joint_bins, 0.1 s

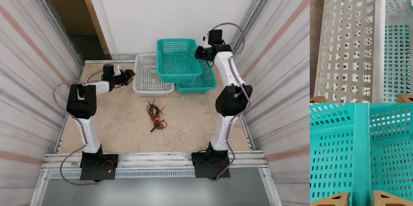R joints 1 121 121 -45 -7 12, 572 -280 236, 70 13 -70, -5 -97 -23, 14. L joints -6 121 75 14 42 -53, 524 141 98, 56 -72 -41, 6 -46 89, 48. Camera -114 -1 851, 49 0 -87, -2 -100 -1

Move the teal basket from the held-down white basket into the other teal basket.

121 131 132 126 123 123 0 126 126 131 120 119 134 133
